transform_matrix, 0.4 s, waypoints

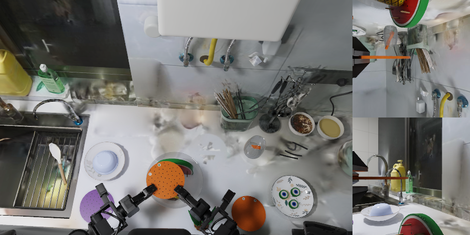R 297 -49 184, 64 77 -1, -1 -1 -100, 22. L 297 49 185, 65 -76 0, 0 0 100, 4. Camera 52 -26 1252, 45 0 -89, 5 -100 2
right matrix: 0.771 -0.005 0.636 0.297 -0.636 -0.007 0.771 -0.049 0.000 -1.000 -0.009 0.184; gripper: 0.022
left matrix: 0.764 0.004 0.645 0.297 0.645 0.000 -0.764 0.049 -0.003 1.000 -0.002 0.185; gripper: 0.004

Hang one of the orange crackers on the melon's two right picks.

right matrix: 0.771 -0.003 0.636 0.298 -0.636 0.001 0.771 -0.049 -0.003 -1.000 -0.001 0.187; gripper: 0.000
left matrix: 0.764 0.004 0.645 0.298 0.645 0.001 -0.764 0.049 -0.004 1.000 -0.001 0.185; gripper: 0.000
